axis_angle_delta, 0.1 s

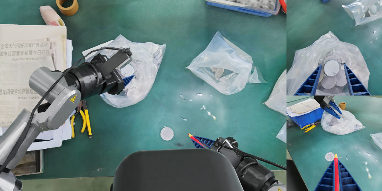R 195 -147 103, 57 63 -53, 73 -69 -4, 7. L 417 49 80, 39 -59 -71, -84 -55 0, 51. Camera 129 7 1117, 20 -1 -98, -4 -100 0

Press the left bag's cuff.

right position: 0.0 0.0 0.0; gripper: 0.0
left position: -0.3 -0.3 4.8; rotation: -0.01 -0.09 -1.00 5.4; gripper: 5.0
